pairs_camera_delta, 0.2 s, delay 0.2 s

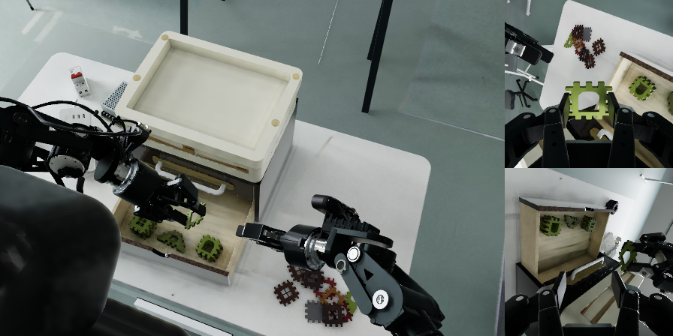R -3 131 910, -70 -5 71, -65 -38 -66, 58. L -118 93 924, 66 48 57, -75 43 51, 47. Camera 1115, 0 -50 -86

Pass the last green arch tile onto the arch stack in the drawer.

R: position x=+78 y=+47 z=+64 rotation rx=-13.7 ry=+18.1 rz=-0.3 grip=-1 | L: position x=+8 y=+31 z=+67 rotation rx=+13.8 ry=-7.5 rz=+18.3 grip=-10
